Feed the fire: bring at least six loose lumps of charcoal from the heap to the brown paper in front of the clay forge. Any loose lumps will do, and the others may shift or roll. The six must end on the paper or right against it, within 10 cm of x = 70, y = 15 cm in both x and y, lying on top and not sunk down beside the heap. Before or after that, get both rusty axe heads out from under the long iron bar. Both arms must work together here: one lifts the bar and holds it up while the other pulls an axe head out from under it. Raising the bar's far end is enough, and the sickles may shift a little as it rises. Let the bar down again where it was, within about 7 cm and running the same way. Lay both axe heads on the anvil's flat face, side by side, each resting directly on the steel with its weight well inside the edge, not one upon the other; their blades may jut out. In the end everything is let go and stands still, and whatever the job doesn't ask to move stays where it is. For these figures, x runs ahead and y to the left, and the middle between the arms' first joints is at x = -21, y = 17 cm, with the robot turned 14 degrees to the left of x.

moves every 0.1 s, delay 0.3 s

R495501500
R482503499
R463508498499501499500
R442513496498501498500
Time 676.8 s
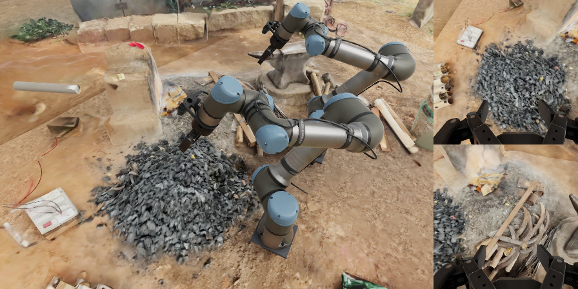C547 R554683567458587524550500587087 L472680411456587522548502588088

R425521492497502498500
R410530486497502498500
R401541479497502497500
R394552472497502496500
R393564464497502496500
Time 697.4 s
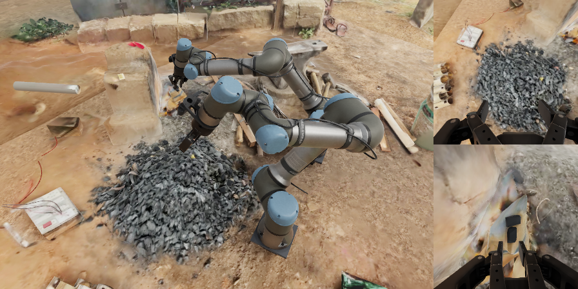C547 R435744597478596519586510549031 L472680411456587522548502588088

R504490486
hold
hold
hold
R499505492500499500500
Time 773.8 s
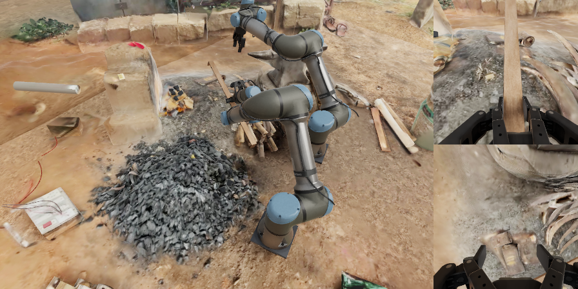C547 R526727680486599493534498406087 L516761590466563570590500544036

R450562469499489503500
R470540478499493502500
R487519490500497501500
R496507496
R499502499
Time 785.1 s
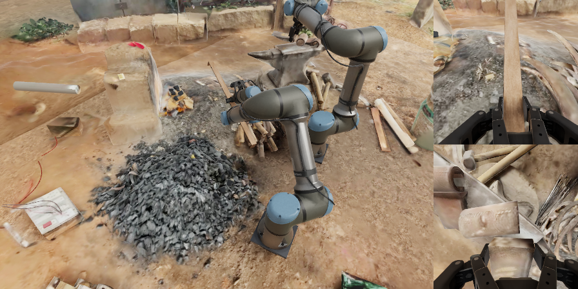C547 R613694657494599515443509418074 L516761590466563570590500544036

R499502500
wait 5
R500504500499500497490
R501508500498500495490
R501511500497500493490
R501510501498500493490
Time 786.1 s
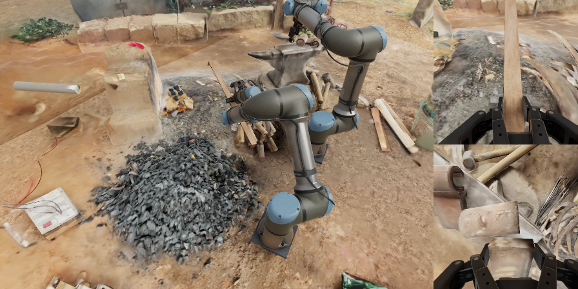C547 R613695657495599514444509418074 L516761590466563570590500544036

R500509501498500494490
R500508500499500496490
R500508500
R500507500
R500507500500500499490
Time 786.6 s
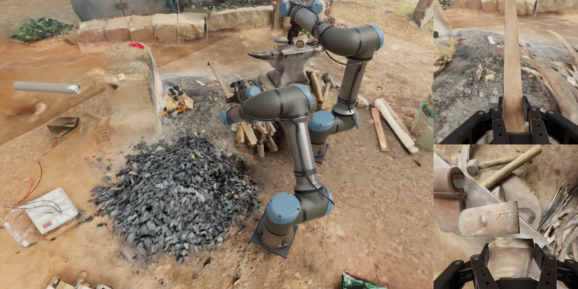C547 R613699657504599511445512417074 L516761590466563570590500544036

R500507499
R500506500
R500506500
R500505500499500499490
R501505500
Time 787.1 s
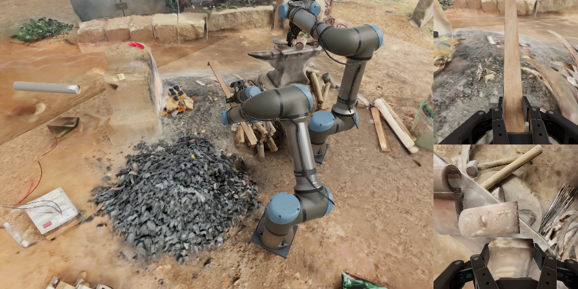C547 R613702657506599511445512417074 L516761590466563570590500544036

R501504500
R500503500
R501504500
R501504500
R501503500
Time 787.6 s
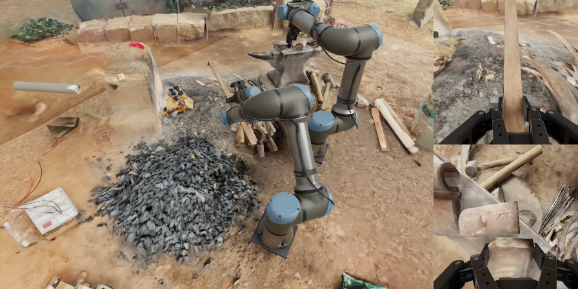C547 R613704657507599510445512417074 L516761590466563570590500544036

R501503500
R501503499
R501503499500500499490
R501504499
R501505499
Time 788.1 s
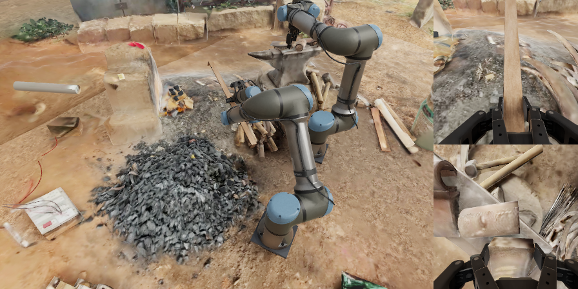C547 R613705657507599510445512417074 L516761590466563570590500544036

R501506499
R500500500
R500500500500500500490
hold
hold
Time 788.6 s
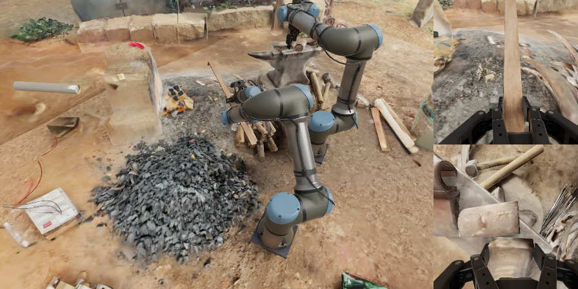C547 R613705657507599511445513417074 L516761590466563570590500544036

hold
hold
R500500500500500500514 L501505503499501499490
R500500500500500500514 L501509506497502499490
R500500500500500500514 L502513508496502498490
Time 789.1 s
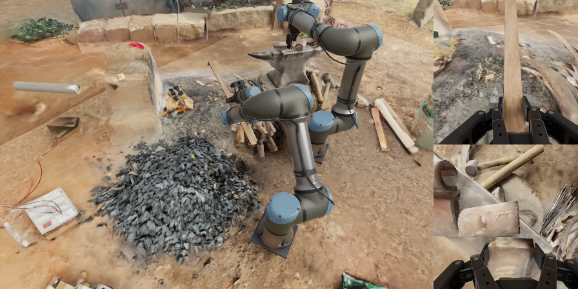C547 R612705657507599511445513417074 L516761590466563570590500544036

R500501499500500500510 L501514507496502498490
L501513507496501498490
L501513506496501498490
L500511505497501499490
L501509504498501499490
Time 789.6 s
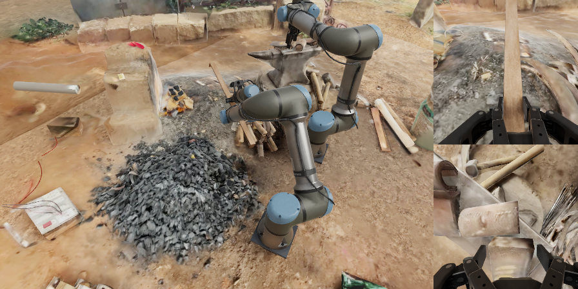C547 R613705657507599511445513417087 L517764592469566568591500542036

L501510503498501499490
L500510503497500499490
L500510503
L500509502497500499490
L500508502
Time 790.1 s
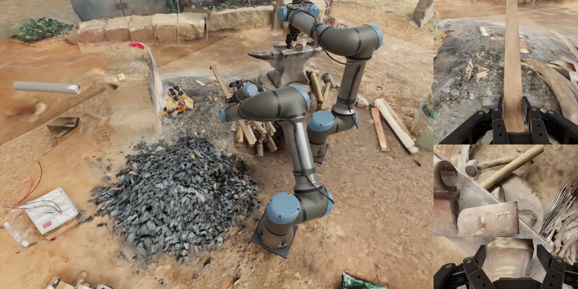C547 R612706657507599511445513417087 L517767594471569566591500541036

L500507502
L500507502498501499490
L501507502
L501507502
L500507501
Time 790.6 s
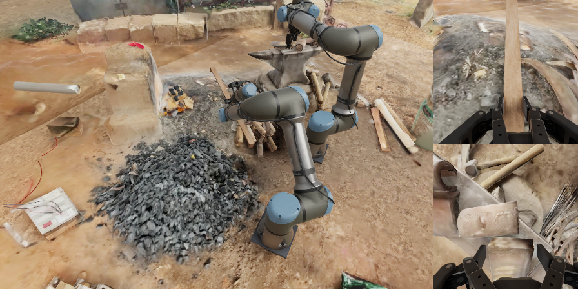C547 R612706657507599511445513417087 L517770595471571564591500541036

L500508500498500499490
L500508500
L500509500
L501509500
L501509500498500499490
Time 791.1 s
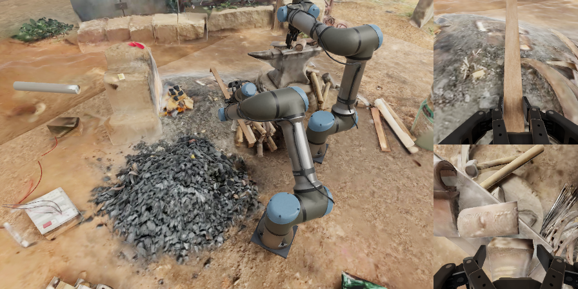C547 R612706657507599511445513417087 L516770596472572564591500540036

L500508500
L500509500
L501509500
L501509500498500499490
L500507500
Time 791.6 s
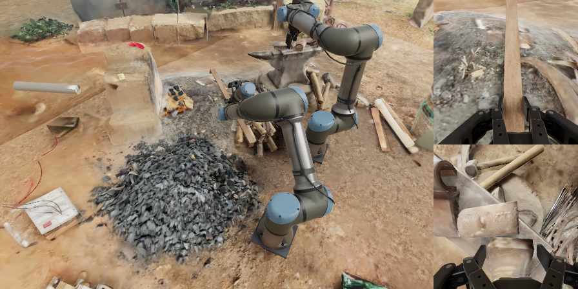C547 R612706657507599511445513417087 L516771597472573563591500540036

L501507499
L501507499
L501506499
L501506499
L501505499
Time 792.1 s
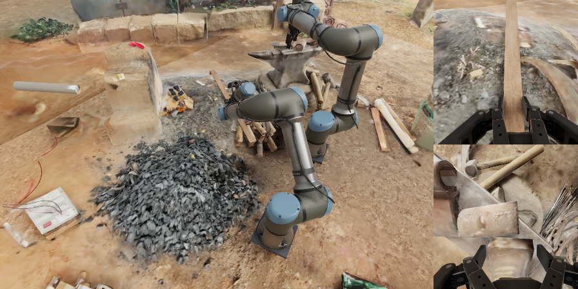C547 R612706657507599511445513417087 L516772597473573562591500540036

L500503499
hold
hold
hold
R500494500 L500500500499500500521
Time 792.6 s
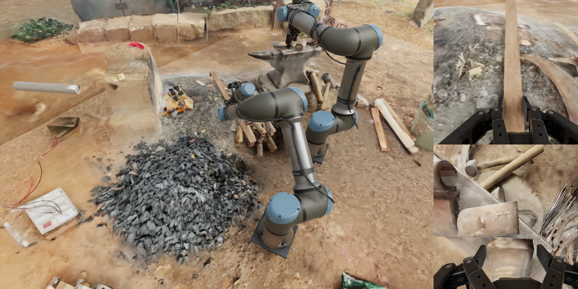C547 R612706657507599511445513417087 L516774597473574562591500540036

R499488499 L500500500499500500521
R499485499 L500500500500500500521
R499484499 L500498499500500500515
R499482500 L501495498
R499483500 L501494498
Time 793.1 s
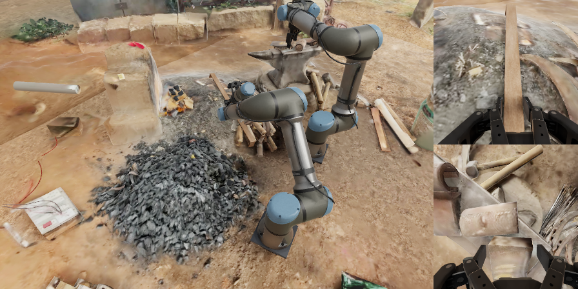C547 R612704657507599510445513417087 L516774597473574561591500541047

R498477504499500501500 L502481494
R497470507497500502500 L504469491
R496460514495500504500 L508453481
R496459516494500504500 L511447475
R496458518494500505500 L514443468
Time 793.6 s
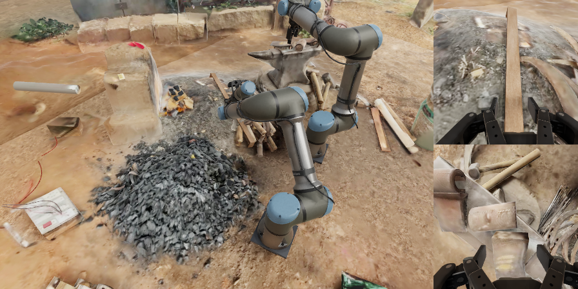C547 R612696657507599510445512417087 L517769596473574561591500540057

R496458518494500504500 L514444468
R498474512496500503500 L510465479
R499488506 L505485491
hold
L501502500
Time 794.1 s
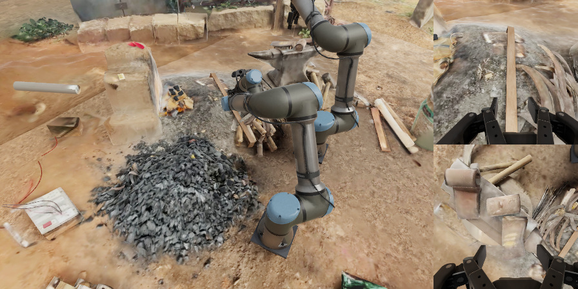C547 R609678664501600500445501417087 L522745585473574561591500540057

L501502500
hold
hold
hold
hold
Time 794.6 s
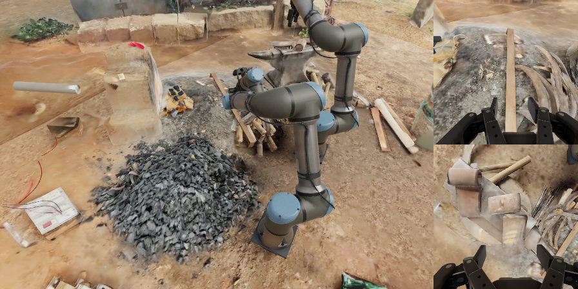C547 R609677665500600499445500417087 L523744583473574561591500541057

hold
hold
hold
hold
hold
hold
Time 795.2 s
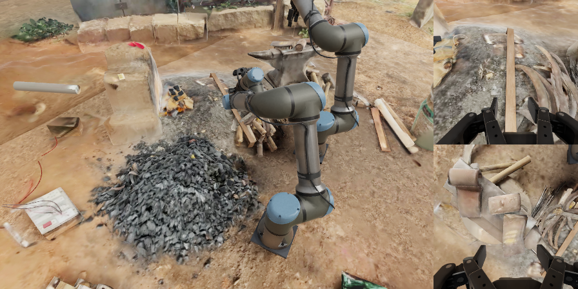C547 R609677665500600500445500417087 L523744583473574561591500541057

hold
hold
hold
hold
hold
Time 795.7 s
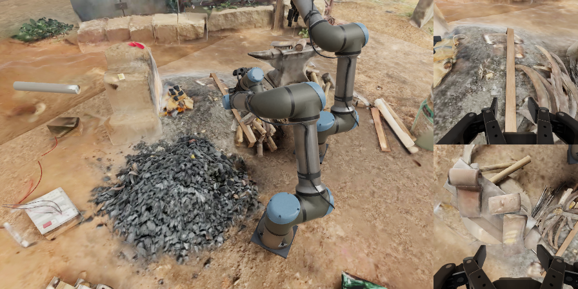C547 R609677665500600500445500417087 L523744583473574561591500541057

hold
hold
hold
hold
hold
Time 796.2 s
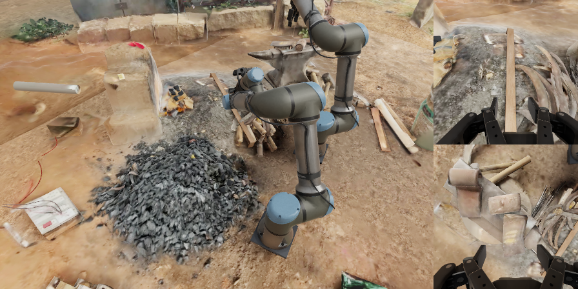C547 R609677665500600500445500417087 L523744583473574561591500541057

done
